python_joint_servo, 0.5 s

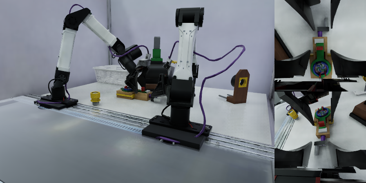R joints 11 111 47 2 -76 -49, 280 -83 40, -8 97 -23, 98 3 -21, 64. L joints -37 104 62 -17 33 46, 285 9 56, 3 -70 -72, -100 1 -5, 78. Camera -598 -497 284, 83 50 -23, 51 -86 0
right.servo_j([0.198, 1.938, 0.816, 0.026, -1.320, -0.864])
right.gripper.move(0.064)
left.servo_j([-0.639, 1.820, 1.089, -0.299, 0.581, 0.804])
left.gripper.move(0.078)

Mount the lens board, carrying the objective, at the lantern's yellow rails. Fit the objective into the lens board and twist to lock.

right.servo_j([0.021, 1.886, 0.937, -0.527, -1.364, -1.283])
left.servo_j([-0.726, 1.587, 1.155, -0.718, 0.415, 0.726])
